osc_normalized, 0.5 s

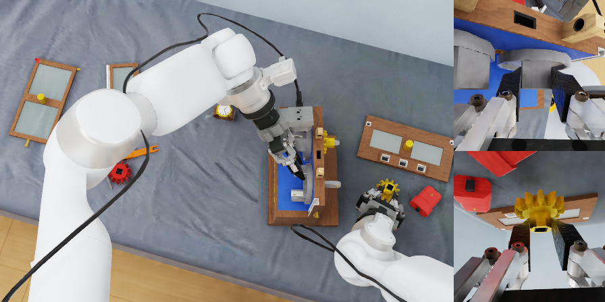R 531 -161 71, 68 -18 -71, 26 97 1, 20. L 491 25 161, -32 -60 -73, -82 -21 53, 26. Camera 85 59 1417, 31 9 -95, 27 -96 0

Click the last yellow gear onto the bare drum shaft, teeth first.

[-0.004, 0.006, 0.004, 0.038, 0.005, 0.002, 1.00, 0.000, 0.000, 0.000, 0.000, 0.000, 0.000, 1.00]
